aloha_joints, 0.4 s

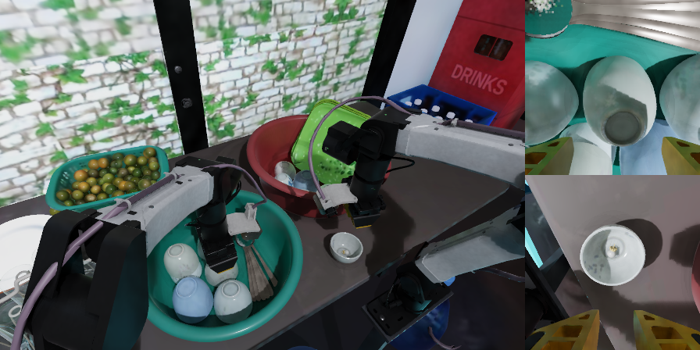R joints 15 69 59 -80 0 -57, 171 -264 150, 0 0 -100, 95 -30 0, 21. L joints -46 116 94 -68 0 50, 272 34 91, 1 0 -100, -100 9 -1, 57. Camera -87 117 651, 65 -36 -67, -48 -88 0
[-0.795, 2.023, 1.646, -1.191, 0.005, 0.867, 0.61, 0.262, 1.205, 1.028, -1.400, 0.005, -0.997, 0.22]

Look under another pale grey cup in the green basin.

[-0.796, 2.032, 1.574, -1.130, 0.004, 0.866, 0.62, 0.262, 1.205, 1.028, -1.400, 0.005, -0.997, 0.22]
